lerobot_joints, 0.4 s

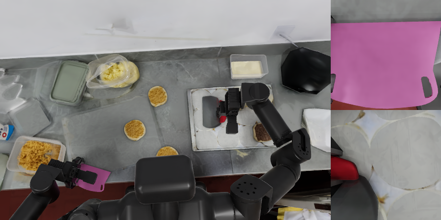R joints -43 -52 49 -83 37 -63 80, 403 -302 17, 0 0 -100, 9 100 0, 35. L joints 77 61 37 -136 -34 7 -66, 172 396 -5, 0 0 -100, -94 33 0, 94. Camera 56 -6 1245, 30 -1 -95, -6 -100 -1
{"right_j1.pos": -42.8, "right_j2.pos": -52.1, "right_j3.pos": 49.0, "right_j4.pos": -83.0, "right_j5.pos": 36.6, "right_j6.pos": -62.9, "right_j7.pos": 80.0, "right_grip.pos": 32, "left_j1.pos": 76.6, "left_j2.pos": 61.5, "left_j3.pos": 37.5, "left_j4.pos": -135.6, "left_j5.pos": -33.5, "left_j6.pos": 6.9, "left_j7.pos": -65.6, "left_grip.pos": 88}

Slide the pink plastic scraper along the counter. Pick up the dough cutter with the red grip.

{"right_j1.pos": -42.8, "right_j2.pos": -52.1, "right_j3.pos": 49.0, "right_j4.pos": -83.0, "right_j5.pos": 36.6, "right_j6.pos": -62.8, "right_j7.pos": 80.0, "right_grip.pos": 0, "left_j1.pos": 77.0, "left_j2.pos": 61.6, "left_j3.pos": 37.4, "left_j4.pos": -135.5, "left_j5.pos": -34.1, "left_j6.pos": 6.8, "left_j7.pos": -65.6, "left_grip.pos": 100}
